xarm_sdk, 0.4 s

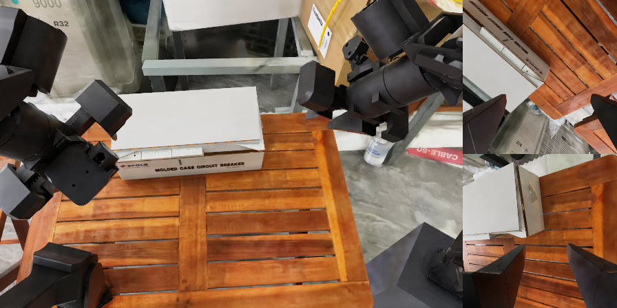R 216 -85 176, 27 43 -86, -9 -88 -47, 41. L 149 266 200, 32 -9 -94, -64 71 -29, 86. Camera -111 80 636, 51 -3 -86, -5 -100 1
right.set_servo_cartesian([216.0, -85.3, 175.9, -151.5, -11.4, -11.8])
right.set_gripper_position(408)
left.set_servo_cartesian([148.7, 266.4, 199.8, -163.1, 9.7, -135.1])
left.set_gripper_position(850)

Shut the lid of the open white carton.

right.set_servo_cartesian([205.8, -117.3, 190.2, -155.2, -14.0, -12.0])
right.set_gripper_position(489)
left.set_servo_cartesian([148.8, 266.3, 199.9, -163.2, 9.6, -135.1])
left.set_gripper_position(849)
